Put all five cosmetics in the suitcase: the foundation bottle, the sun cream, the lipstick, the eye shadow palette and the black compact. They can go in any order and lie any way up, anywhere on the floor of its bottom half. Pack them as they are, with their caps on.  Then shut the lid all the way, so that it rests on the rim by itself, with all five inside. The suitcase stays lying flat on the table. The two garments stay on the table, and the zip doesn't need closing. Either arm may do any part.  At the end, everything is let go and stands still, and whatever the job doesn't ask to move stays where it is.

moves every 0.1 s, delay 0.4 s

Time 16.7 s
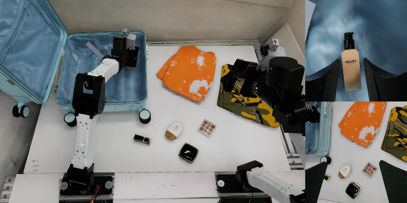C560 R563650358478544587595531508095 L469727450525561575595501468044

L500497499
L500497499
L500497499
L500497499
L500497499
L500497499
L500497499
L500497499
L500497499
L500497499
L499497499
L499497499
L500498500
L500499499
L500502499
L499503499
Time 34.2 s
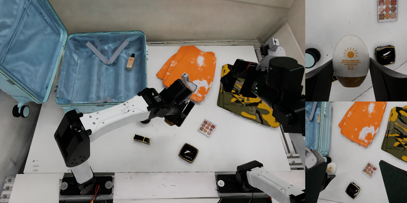C560 R563650358478544587595531509095 L517697355537582543576500435061

L456482522494526506490
L462497520493525506490
L468507516491524506490
L480513507490520505490
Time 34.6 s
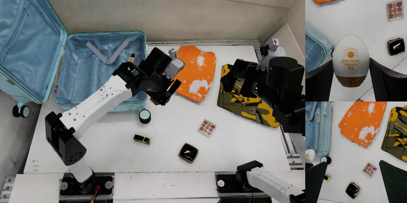C560 R563650358478544587595531509095 L504678366541581541568503427061

L480512510492519503490
L477512513492519501490
L472511520493520500490
L478512517493515499490
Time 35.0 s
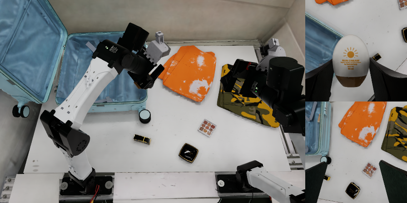C560 R563650358478544587595531509095 L491670376543583535556506417061

L479521515493516500490
L482526512492518499490
L479526519493519498490
L482524517493515497490
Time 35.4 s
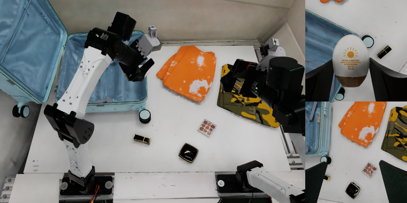C560 R563650358478544587595531509095 L484669381545584530547506412061

L483531515493514497490
L488537510492516497490
L488540513493517496490
L492537510492514496490
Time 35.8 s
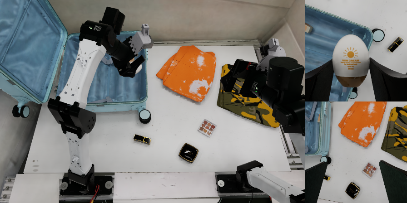C560 R563650358478544587595531509095 L476671388546585525537507407061

L492543511493512496490
L495544508494512495490
L497549509495512494490
L498540508495510494490
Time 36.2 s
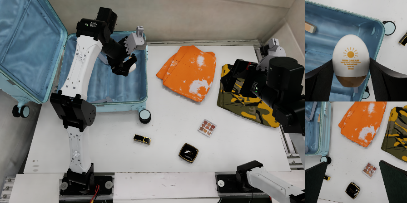C560 R563650358478544587595531509095 L470677394547586520528507404061

L500542509496507493490
L502548509496506493490
L503558507495505493490
L502545505496504494490
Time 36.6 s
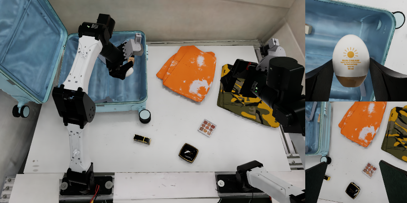C560 R563650358478544587595531509095 L466688398546588513519504402061

L504543507498503493490
L505545506498502493490
L505554503496502493490
L505546501496502494490
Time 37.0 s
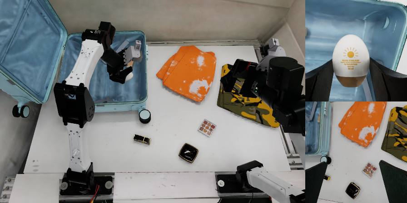C560 R563650358478544587595531509095 L464700401547588509515503401061

L506540501497502493490
L506538500496502493490
L506540496495502494490
L506538494494502494490
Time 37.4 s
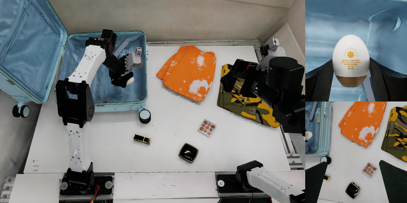C560 R563650358478544587595531509095 L465710403547588510514504401061

L506535493493502494490
L507532492493502494490
L507531491493502494490
L506530488492502494490
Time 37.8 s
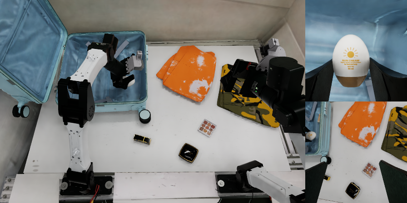C560 R563650358478544587595531509095 L465717405547587513514507401061

L506530488492502494490
L506530488492502494490
L506528487492502494490
L505526486491502494490
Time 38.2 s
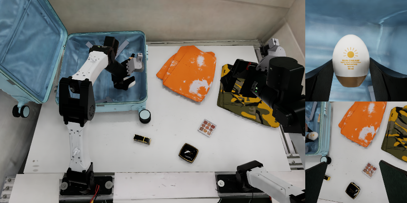C560 R563650358478544587595531509095 L465721406547587514514508401061

L505523486491502494490
L505521486491502494490
L505521486491502494490
L505520486492502494517
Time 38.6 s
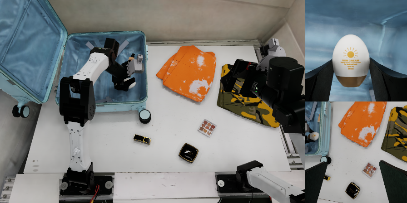C560 R563650358478544587595531509095 L465723407548587514514508401061

L505519486492502495517
L504513489494502496516
L502504495497501497500
L500500498
